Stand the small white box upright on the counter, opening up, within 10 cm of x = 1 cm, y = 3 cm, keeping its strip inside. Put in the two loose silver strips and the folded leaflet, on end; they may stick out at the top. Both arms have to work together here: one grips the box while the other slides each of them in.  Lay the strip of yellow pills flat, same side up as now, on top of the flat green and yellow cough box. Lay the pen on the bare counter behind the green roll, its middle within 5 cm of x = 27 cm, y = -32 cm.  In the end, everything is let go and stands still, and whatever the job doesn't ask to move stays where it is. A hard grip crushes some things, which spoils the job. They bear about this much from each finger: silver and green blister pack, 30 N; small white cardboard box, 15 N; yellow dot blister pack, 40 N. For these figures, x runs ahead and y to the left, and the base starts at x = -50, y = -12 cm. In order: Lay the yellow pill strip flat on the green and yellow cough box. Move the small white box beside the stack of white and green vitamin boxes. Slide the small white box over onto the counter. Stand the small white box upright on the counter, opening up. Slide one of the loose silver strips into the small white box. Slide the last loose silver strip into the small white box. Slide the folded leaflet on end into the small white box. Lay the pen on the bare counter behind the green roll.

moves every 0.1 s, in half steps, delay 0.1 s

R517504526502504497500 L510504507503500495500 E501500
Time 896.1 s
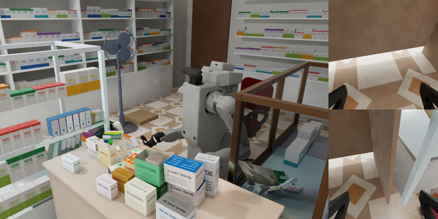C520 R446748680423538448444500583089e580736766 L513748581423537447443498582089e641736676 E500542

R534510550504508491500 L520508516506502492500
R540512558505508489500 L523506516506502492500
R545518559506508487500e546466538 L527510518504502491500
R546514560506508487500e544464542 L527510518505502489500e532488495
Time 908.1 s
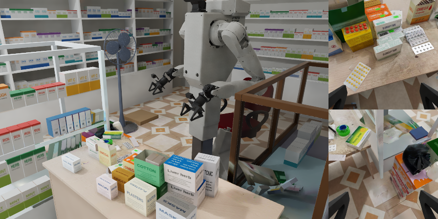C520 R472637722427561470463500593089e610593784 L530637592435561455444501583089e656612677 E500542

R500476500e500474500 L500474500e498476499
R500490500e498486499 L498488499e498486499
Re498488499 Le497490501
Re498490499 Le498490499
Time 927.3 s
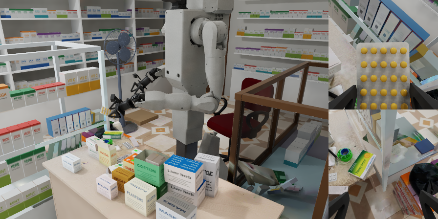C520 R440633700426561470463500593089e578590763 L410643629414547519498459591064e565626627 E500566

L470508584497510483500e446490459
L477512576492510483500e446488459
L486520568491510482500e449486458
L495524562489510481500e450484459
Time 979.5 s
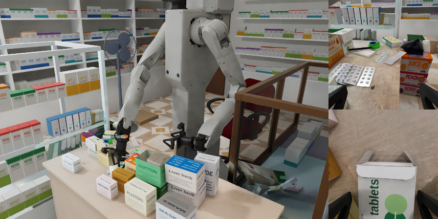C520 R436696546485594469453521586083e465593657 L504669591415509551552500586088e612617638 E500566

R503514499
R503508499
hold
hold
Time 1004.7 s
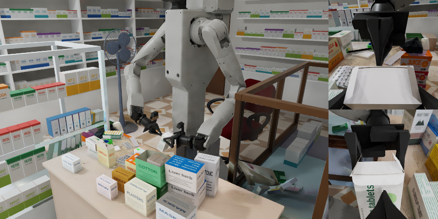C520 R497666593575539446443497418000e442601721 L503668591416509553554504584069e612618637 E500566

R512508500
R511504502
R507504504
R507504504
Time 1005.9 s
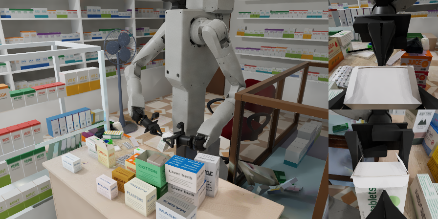C520 R498667593575539447443497418000e443602720 L503668591416509553554504584069e612618637 E500566

R509498497
R508494495
R508486495
R505482496
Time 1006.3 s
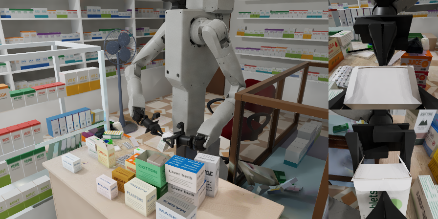C520 R499667593575539447443497418000e443602720 L503668591416510553554504584069e612618637 E500566

R506476494
R506474494
R506478494
R505484496
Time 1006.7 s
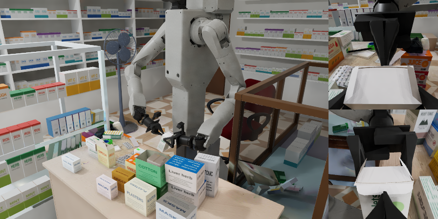C520 R500666593575540447443497418000e443602720 L503668590416510553554505584069e612618637 E500566

R502490497
R502490497
R501490496
R502490497
R502490497
R501490496
R502490497
R501490498
R501492498
R502492497
R501492498
R501492498
R499492497
R499494497
R501494498
R501492498
R499492497
R499494497
R502486497
R504480493
R504474493
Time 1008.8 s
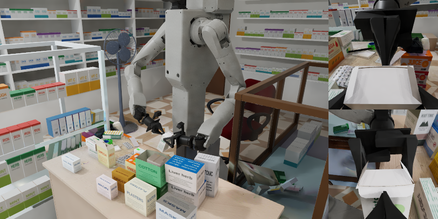C520 R501665593575540447443497418000e443601721 L503668590416510553554505584069e612618637 E500566

R505472492
R504478493
R501486496
R499492497
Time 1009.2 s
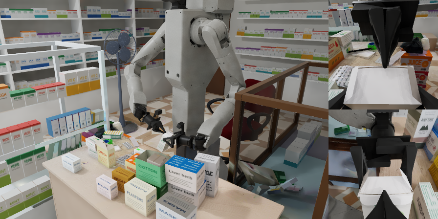C520 R502662592575540447444497417000e442601720 L503668591416509553554504584069e612618637 E500566

R499492497
R499492497
R499492497
R499494497
R499494497
R499494497
R499494497
R499494497
R499494497
R498496499
R498496499
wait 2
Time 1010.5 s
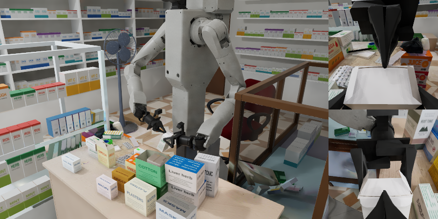C520 R502661592575540447444497417000e441600720 L503668591416509553554504584069e612618637 E500566

hold
R493500503508502513500
R488502504516502527500
R488500504520502535500
R488500504520502535500
R492502505520502535500
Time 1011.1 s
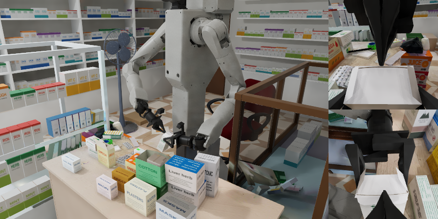C520 R501661592566557451442497418000e439598718 L503668591416509553554504584069e612618637 E500566

R497502505521500533500
R500496500515500522500e503500481
R504492493507498514500e510508488
R508496498504500505500
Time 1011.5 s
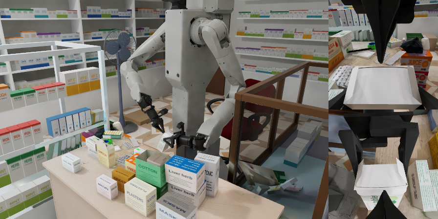C520 R499661591553574458442495418000e436595714 L503668591416509553554504584069e612618637 E500566

R514504507
R509504508
R505504508
R503504507
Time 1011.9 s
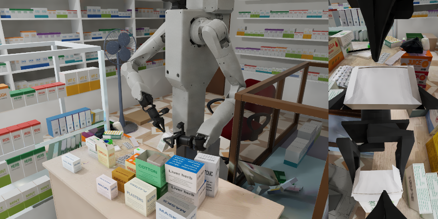C520 R500660591552575459443495418000e437596713 L503668591416509553554504584069e612618637 E500566

R503506507
R501506506
R500506507
R502506508
R502506508
R500506507
R501506506
R501504506
R502502504
R502502504
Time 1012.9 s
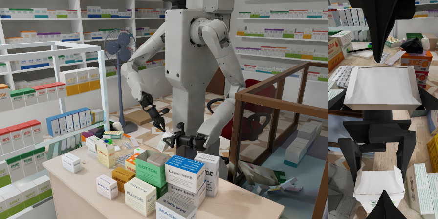C520 R501660591552575459443495418000e437596713 L503668591416509553554504584069e612618637 E500566

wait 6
R500500500
R501502498
R501504498
R501504498
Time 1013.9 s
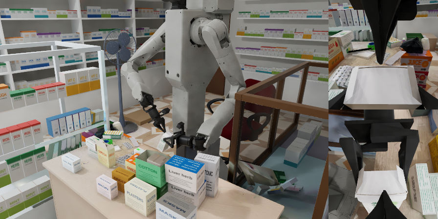C520 R501661592552575459443496418000e438597714 L503668591416509553554504584069e612618637 E500566

R501504498
R501504498e514512504
Re514510504
R506500499
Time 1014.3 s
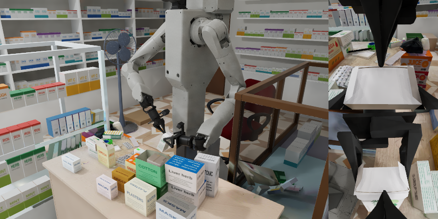C520 R501663592552575460443496418000e438597714 L503668591416509553554504584069e612618637 E500566

R502496497
R501494496
R501494496
R501494496
R499496497
R501496498
R501496498
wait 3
R501496498
R504494498
R505494496
R505494496
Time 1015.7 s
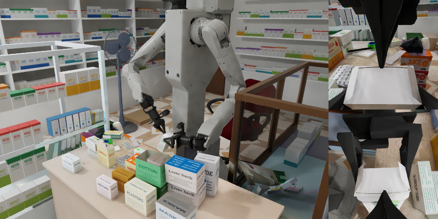C520 R501663592552576460442496418000e439598714 L503668590416510553554504584069e612618637 E500566

R505494496
R507492497
R507492497
R507492497
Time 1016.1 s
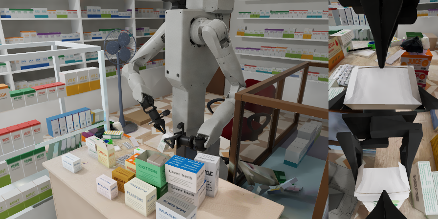C520 R501663591551576460442496418000e440598714 L503668590416510553554504584069e612618636 E500566

R509490497
R510488495e510506499
R510490495e510506499
R511490498
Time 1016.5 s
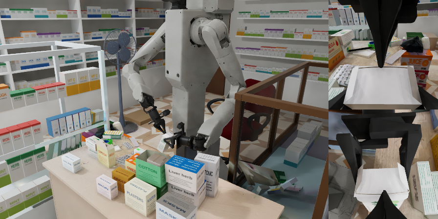C520 R502662590551576460442496419000e440599713 L503668590416510553554505584069e612618636 E500566

R505500503
R501502506
R497502505
R497504505
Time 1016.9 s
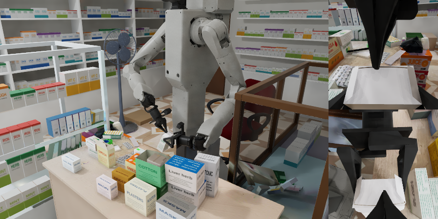C520 R503660589552575459443495418000e441599713 L503668591416510553554505584069e612618636 E500566

R497504505
R498502506
R498502506
R498502506
R497502505
R497504505
R498502503
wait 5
R494494506498500499500
R489488510498500496500
R485488512492500490500
R483494511490500486500
R485504509487500480500
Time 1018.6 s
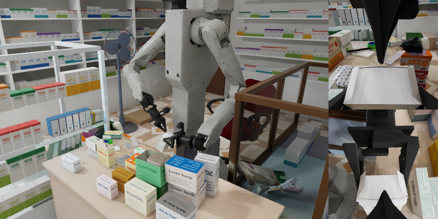C520 R502659591556570456444494418000e441600717 L503668591416510553554505584069e612618636 E500566

R487510508486500477500
R488512507490502482500
R494510506494502487500
R496506499493500488500
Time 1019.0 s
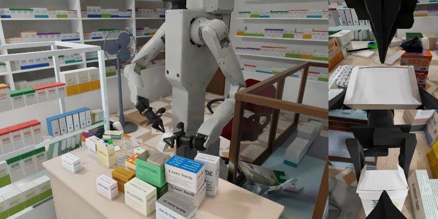C520 R500662593564560452443496418000e442601721 L503668591416510553554505584069e612618636 E500566

R499500494495500492500
R502498494
R505492492
R508488491
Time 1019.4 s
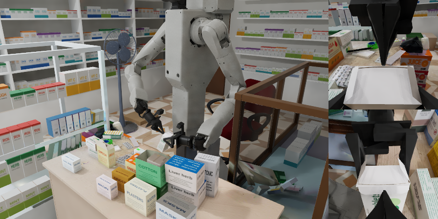C520 R499663594566557451443496418000e443601722 L503668591416510553554505584069e612618636 E500566

R505488492
R502490494
R501492496
R501492496
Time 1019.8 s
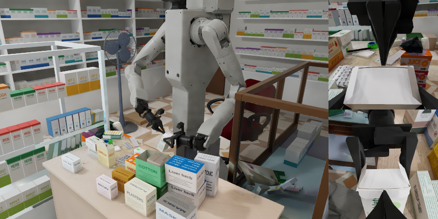C520 R500663593566557451443496418000e443602722 L503668591416510553554505584069e612618636 E500566

R501494496
R499496497
R499496497
hold
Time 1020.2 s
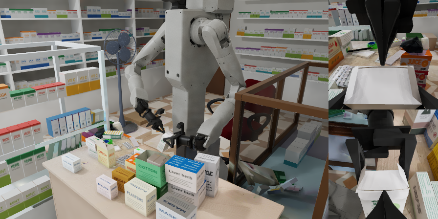C520 R500662592567556451443496418000e443602721 L503668591416510553554505584069e612618636 E500566

hold
R502498497
R505500496
R509500494
R510502495
R510504495
R509506497
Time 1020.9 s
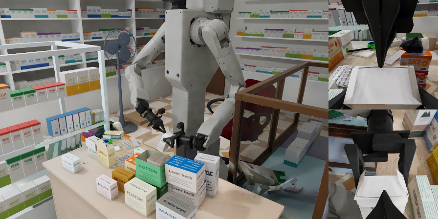C520 R502661591567556451443496418000e444602721 L503668591416510553554504584069e612618636 E500566

R506504499
hold
hold
hold
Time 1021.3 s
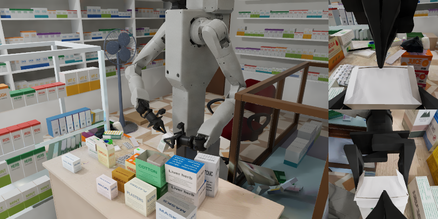C520 R502662590566556450442496418000e444603720 L503669590416510553554504584069e612618636 E500566

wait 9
R501498498
R501496498
R503496499
R503496499
R501494498
R501494498
R503494499
R501494498
R501494498
R501494498
R500496500
R500496500
R500496500
R499496497
R501496498
R501496498
R498496499
R500496500
R501496498
R500496500
R498496499
R500496500
R501496498
R501494498
R501494498
R501494498
R501492498
R502492497
R502492497
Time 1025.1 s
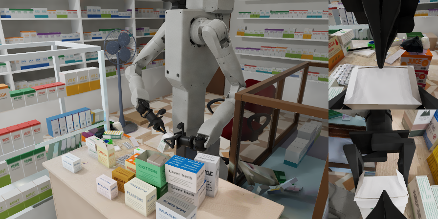C520 R502662590566556451442496418000e444603720 L503669590416510553554504584069e612618636 E500566

R502490497
R502490497
R502490497
R504490498
R504490498
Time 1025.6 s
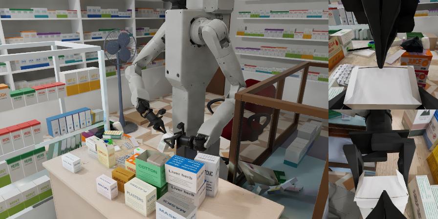C520 R502662590566557451442496419000e444603720 L503668590416510553554504584069e612618636 E500566

R502492497
R502492497
R502492497
R504492498
R502492497
R504492498
R504492498
R502492497
R502492497
R502492497
R502492497
R502492497
R504494498
R499494502
R491496506
R486498510
R482500512
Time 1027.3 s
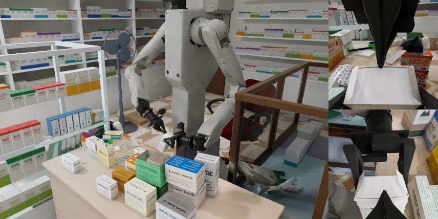C520 R502661590566556450442496418000e444602720 L503668590416510553554504584069e612618636 E500566

R482496512504500505500
R481494511506502509500 L502500497
R487490506510502514500 L502500497
R491488499512502518500 L502500497
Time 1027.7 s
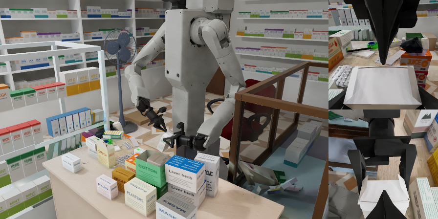C520 R503659591566558452443496418000e443602720 L503668591416510553554504584069e612618637 E500566

R497490493511502519500
R502490489509502515500
R510500485507502512500
R509512487505502510500
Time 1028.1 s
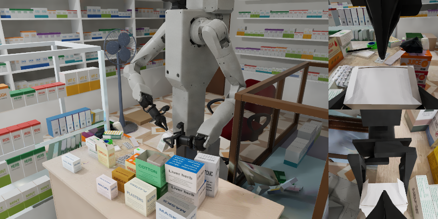C520 R506656590559567456443496418000e442600716 L503668591416510553554504584069e612618637 E500566

R508518488505502508500
R504518491506502506500
R497516491506504506500
R492512497504504505500
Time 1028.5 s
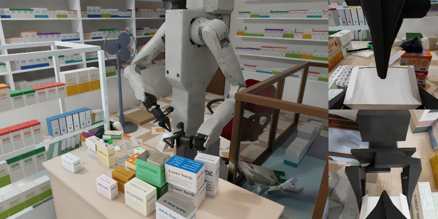C520 R510658587558570457444496418000e443601712 L503668591416510553554504584069e612618637 E500566

R492512497503502507500
R492516497503502507500
R494518498504502505500
R494514494504504505500
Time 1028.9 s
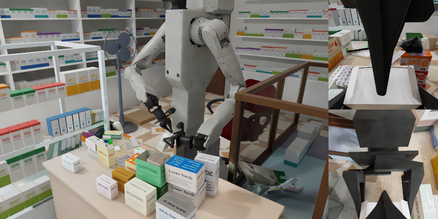C520 R512659586557571458444496417000e444602710 L503668591416510553554504584069e612618637 E500566

R492512497504504505500
R488510500
R485510505
R482512505
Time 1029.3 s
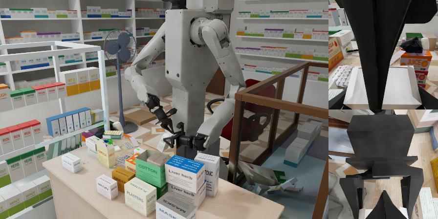C520 R513659585556571458444495418000e445602708 L503668591416510553554504584069e612618637 E500566

R482512505
R482510505
R482510505
R482510505
R482510505
R482510505
R488508504
R493504503
R496500502
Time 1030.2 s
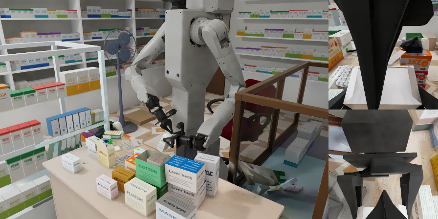C520 R512660585555572458443496418000e445602708 L503668591416510553554504584069e612618637 E500566

R496500502
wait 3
R497504501
R498512503
R495516504
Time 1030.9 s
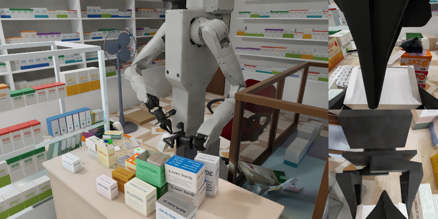C520 R511661585554573458443495418000e445602708 L503668591416510553554504584069e612618637 E500566

R497516505
R499510504
R501506503
R502504501
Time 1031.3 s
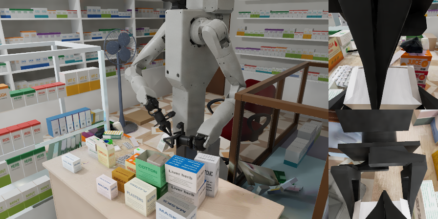C520 R510663585554573458443496418000e445603709 L503668591416510553554504584069e612618637 E500566

R499506502
R499508502
R499508502
R498510503
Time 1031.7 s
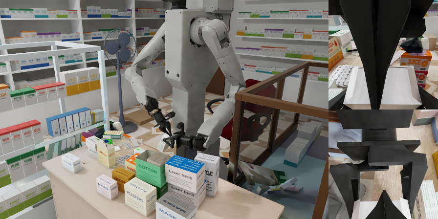C520 R510664585555572458443495418000e445603709 L503669591416510553554504584069e612618637 E500566

R498508503 L500496500
R498506503 L500496500
R499504502 L500494500
R499506502 L500496500
R498506503 L500496500
R498506503 L500496500
R498506503 L500496500
R498504503 L500496500
R499504502 L500496500
R499504502 L500496500
R499504502 L500496500
R498504503 L500496500
R499504502 L500496500
R500506500 L500496500
R502506501 L500496500
R503506499
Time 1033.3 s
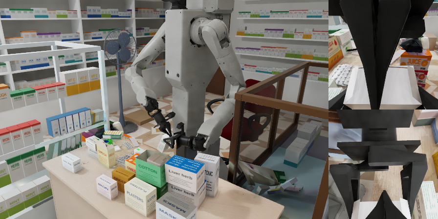C520 R510665585555572458443495418000e445603709 L503669591416510553554504584069e612618637 E500566

R503508499 L500496500
R504508498 L498496499
R503508499 L498496499
R504510501 L497496501
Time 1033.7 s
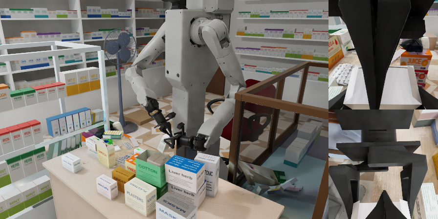C520 R511665585555572457443495418000e446603708 L504669590416511553554504584069e612618637 E500566

R504510501 L497496501
R503508502 L497496501
R502508504 L497496501
R499506504
